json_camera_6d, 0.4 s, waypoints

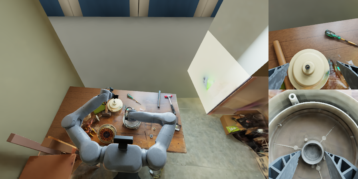R -25 330 1189, -1 40 91, 100 -2 2, 40. L -216 73 1162, 12 8 99, 97 18 -14, 83. Camera 1204, 1 -62 -78
{"right": {"position": [-0.025, 0.330, 1.189], "rotation": [-0.024, -0.915, 0.403, 1.000, -0.016, 0.024], "gripper": 0.040}, "left": {"position": [-0.216, 0.073, 1.162], "rotation": [0.192, -0.980, 0.055, 0.973, 0.183, -0.138], "gripper": 0.083}}

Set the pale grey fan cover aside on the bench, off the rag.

{"right": {"position": [0.080, 0.273, 1.242], "rotation": [-0.044, -0.935, 0.352, 0.999, -0.034, 0.032], "gripper": 0.000}, "left": {"position": [-0.216, 0.073, 1.162], "rotation": [0.192, -0.980, 0.055, 0.973, 0.183, -0.138], "gripper": 0.083}}
